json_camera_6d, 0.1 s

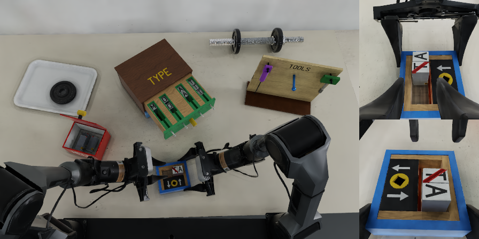R 18 173 843, -81 37 46, -20 -91 38, 88. L -54 152 796, 77 10 63, 18 92 -36, 34. Camera 865, 1 -38 -92
{"right": {"position": [0.018, 0.173, 0.843], "rotation": [-0.556, -0.214, -0.803, -0.196, -0.906, 0.376], "gripper": 0.088}, "left": {"position": [-0.054, 0.152, 0.796], "rotation": [0.616, -0.389, -0.686, 0.175, 0.916, -0.362], "gripper": 0.034}}

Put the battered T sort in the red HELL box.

{"right": {"position": [0.026, 0.177, 0.853], "rotation": [-0.590, -0.196, -0.783, -0.197, -0.906, 0.375], "gripper": 0.076}, "left": {"position": [-0.044, 0.157, 0.802], "rotation": [0.612, -0.388, -0.689, 0.169, 0.915, -0.365], "gripper": 0.035}}
